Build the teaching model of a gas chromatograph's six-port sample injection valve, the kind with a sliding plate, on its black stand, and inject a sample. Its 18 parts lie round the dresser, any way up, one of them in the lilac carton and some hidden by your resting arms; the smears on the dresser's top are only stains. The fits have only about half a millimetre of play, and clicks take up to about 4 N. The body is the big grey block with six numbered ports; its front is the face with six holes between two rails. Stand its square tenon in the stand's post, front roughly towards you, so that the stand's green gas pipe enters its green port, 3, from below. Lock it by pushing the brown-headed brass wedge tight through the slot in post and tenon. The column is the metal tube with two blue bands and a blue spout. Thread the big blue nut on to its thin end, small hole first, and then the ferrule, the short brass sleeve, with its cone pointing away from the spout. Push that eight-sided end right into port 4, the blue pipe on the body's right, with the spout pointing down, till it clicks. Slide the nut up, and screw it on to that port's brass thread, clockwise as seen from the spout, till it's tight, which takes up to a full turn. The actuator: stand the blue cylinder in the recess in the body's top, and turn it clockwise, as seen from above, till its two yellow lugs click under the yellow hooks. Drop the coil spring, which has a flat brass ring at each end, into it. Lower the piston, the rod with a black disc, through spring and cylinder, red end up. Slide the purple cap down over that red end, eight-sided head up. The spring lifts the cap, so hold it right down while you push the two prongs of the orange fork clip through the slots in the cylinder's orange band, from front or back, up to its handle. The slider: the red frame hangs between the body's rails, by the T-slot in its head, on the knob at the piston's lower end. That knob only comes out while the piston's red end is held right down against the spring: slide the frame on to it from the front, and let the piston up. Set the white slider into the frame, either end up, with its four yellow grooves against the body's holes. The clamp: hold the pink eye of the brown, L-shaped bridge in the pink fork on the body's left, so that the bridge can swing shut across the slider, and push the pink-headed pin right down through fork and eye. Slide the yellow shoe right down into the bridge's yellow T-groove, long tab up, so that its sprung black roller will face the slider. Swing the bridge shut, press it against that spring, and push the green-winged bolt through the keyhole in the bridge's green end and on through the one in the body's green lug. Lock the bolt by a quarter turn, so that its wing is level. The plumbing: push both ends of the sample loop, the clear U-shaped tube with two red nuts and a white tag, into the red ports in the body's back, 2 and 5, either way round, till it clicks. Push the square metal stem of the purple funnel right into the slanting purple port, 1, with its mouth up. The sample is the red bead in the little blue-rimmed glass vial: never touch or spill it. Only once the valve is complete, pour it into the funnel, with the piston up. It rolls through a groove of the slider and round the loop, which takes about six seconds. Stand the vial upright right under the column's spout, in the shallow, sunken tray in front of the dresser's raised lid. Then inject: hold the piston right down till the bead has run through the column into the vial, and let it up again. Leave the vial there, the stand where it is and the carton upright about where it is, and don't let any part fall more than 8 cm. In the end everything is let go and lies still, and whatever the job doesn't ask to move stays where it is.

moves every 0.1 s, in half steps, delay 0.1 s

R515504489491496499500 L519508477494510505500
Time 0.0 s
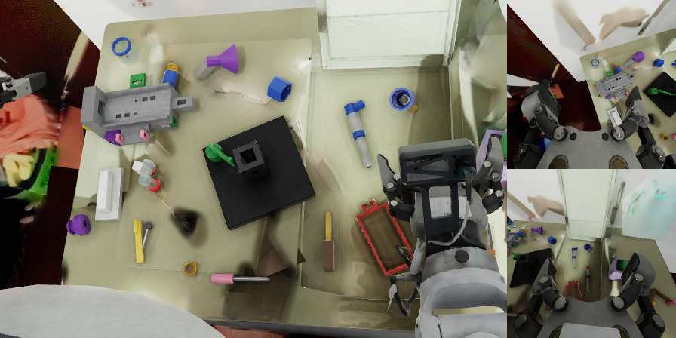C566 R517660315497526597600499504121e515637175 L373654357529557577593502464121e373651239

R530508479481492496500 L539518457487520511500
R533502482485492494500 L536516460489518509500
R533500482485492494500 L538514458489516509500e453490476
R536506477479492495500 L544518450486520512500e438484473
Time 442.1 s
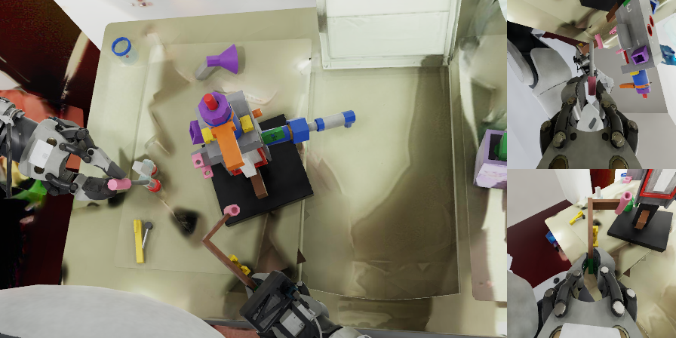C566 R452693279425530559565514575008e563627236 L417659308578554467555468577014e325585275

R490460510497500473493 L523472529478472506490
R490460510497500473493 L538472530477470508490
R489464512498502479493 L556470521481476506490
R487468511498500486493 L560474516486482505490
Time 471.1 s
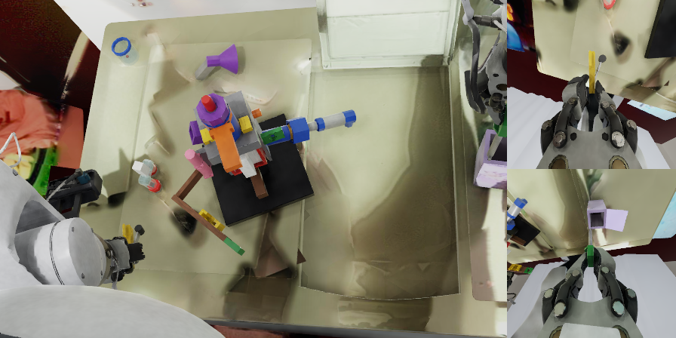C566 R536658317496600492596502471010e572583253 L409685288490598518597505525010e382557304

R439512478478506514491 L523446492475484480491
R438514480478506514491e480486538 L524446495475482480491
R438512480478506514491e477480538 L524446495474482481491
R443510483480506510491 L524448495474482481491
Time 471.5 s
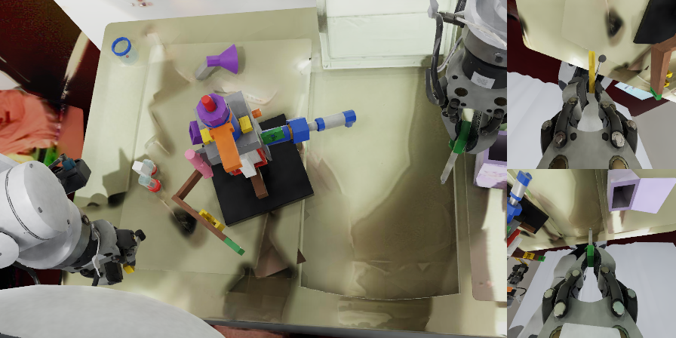C566 R523659313484596477594507466010e568582259 L414675285503600497593498536010e366547297

R443512483479508512491 L524448498475482480491e428492463
R440514481478508514491 L522448496475482480491e431500465
R438512480478506514491e474494536 L524450498475482480491
R436512479479506515491e471490536 L526452499472482480491
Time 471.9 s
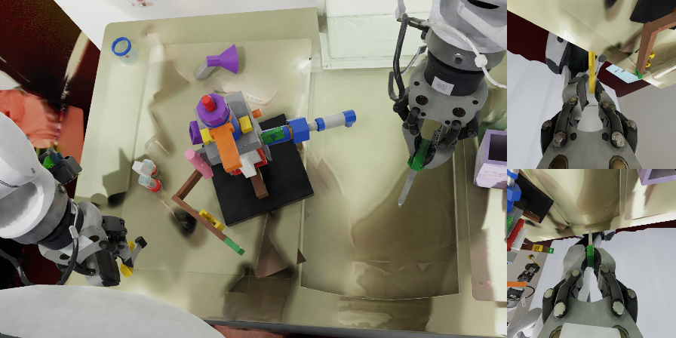C566 R510661309473589464591510459010e564583266 L419664282519596478587494548010e353545290

R444514482480506510491 L528460506471482482491
R441512482479506512491 L531466512474482481491
R436514479478506514491 L534476522474484481491
R436512479478506514491e469506532 L534484527471484482491
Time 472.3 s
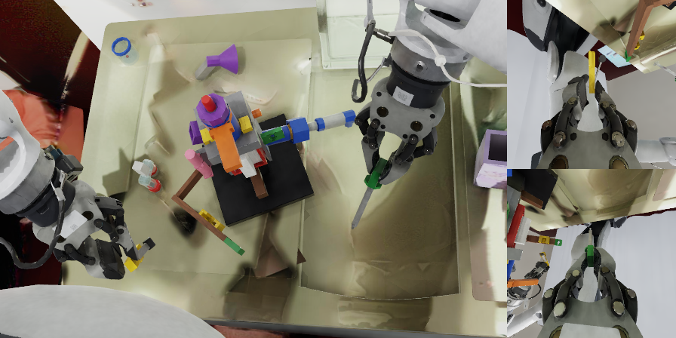C566 R498663305463580453587512453010e559584273 L426655282535586462580493559010e347548288

R436512479477508515491e465502534 L541494539468486482491
R444514482479506512491 L543502546468486482491e537534541
R448514483482506512491 L540508546475488484491e542532540
R453512483483504510491 L532512541478490489491
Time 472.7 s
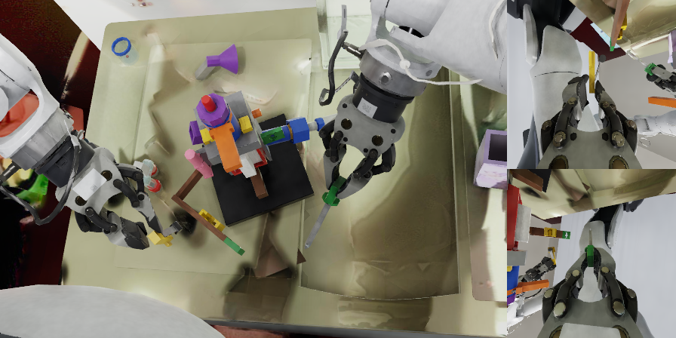C566 R485665300452567443583513446010e553586278 L435653289551569449573497568010e351554294

R462510487487504508491e471498523 L527510534481492492491
R476506492494502505491e475482521 L515508521489494495491
R488506496494500501491 L511512515494496495491
R482502497493502503491 L512514514494496495491e525512516
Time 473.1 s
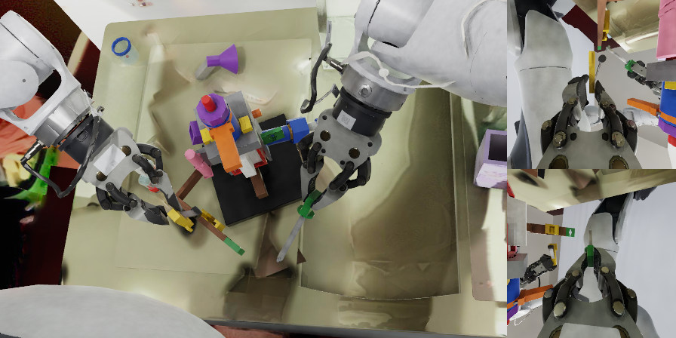C566 R478666298448560439581513443010e548587282 L439654294557560444570500572010e356560299

R482504494494502505491 L509518514492496497491e530508517
R485504494495502504491e481490513 L503516512493498500491
R485504497495502504491e477482515 L503514512494498498491
R490506497497500500491 L505512511495498496491
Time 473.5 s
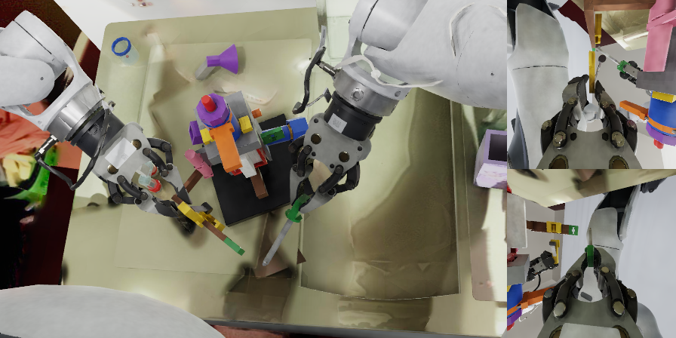C566 R474666297444555437580514441010e546587283 L442657297560556443568501573010e360563302

R490504497496502502491 L506514509497498498491
R488502496495502504491 L506512509496498499491e520506510
R494502498e487494508 L504506505e518500506
Re488490506 L498506503
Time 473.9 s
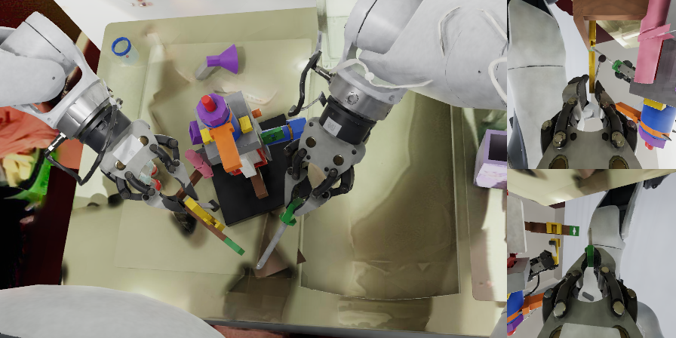C566 R472667296443552436579513440010e543587285 L443658298562552441568502574010e362565303

L498504503
L498502503
L498502503
L498502503
L498502503
L498502503
L498502503
hold
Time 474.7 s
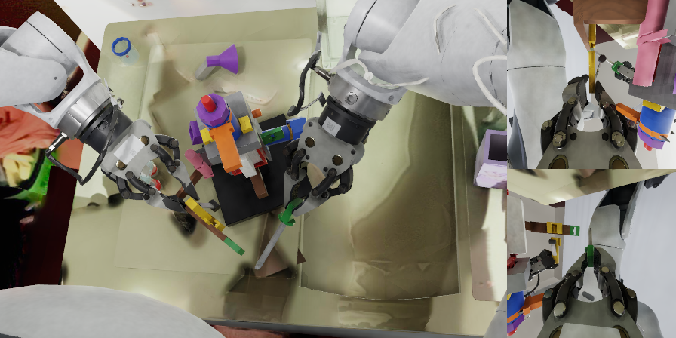C566 R472667296443552436579513440010e542586286 L443659298562553442567503574010e363565303

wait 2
L501506498506494499491
L503510500508488499491
L499506494504494501491
L499500494
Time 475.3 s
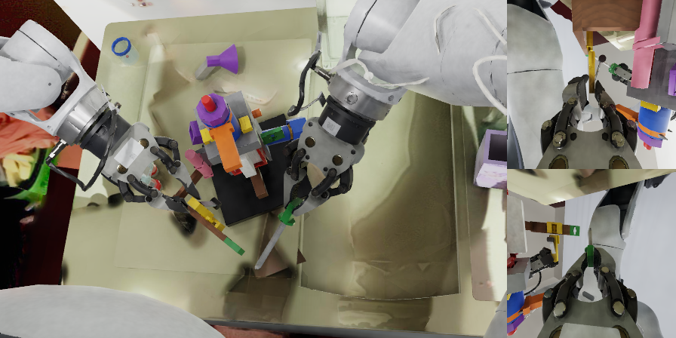C566 R472667296443552436579513440010e542586286 L443660299565554447564500577010e361564302

L501498498
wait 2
L501502498
L501504498498498499491
L501508498
